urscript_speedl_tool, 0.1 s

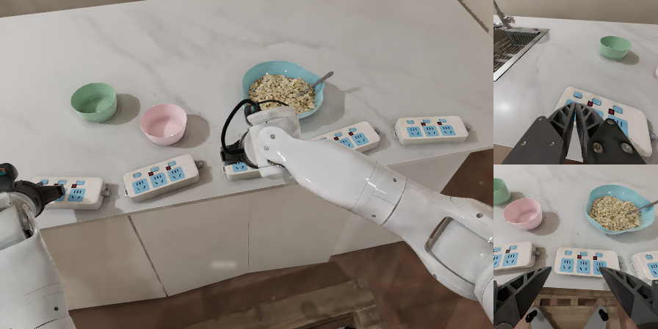R 8 684 528, -15 82 56, 96 0 27, 75. L -455 729 455, -25 66 71, 94 -1 33, 0. Camera 791, 0 81 58, 100 0 0

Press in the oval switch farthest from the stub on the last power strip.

speedl(in_tool([0.000, 0.000, 0.000, 0.00, 0.00, 0.00]), a=5) # right
rq_move(0) # right
speedl(in_tool([0.021, 0.005, 0.073, 0.00, 0.00, 0.00]), a=5) # left
rq_move(255) # left
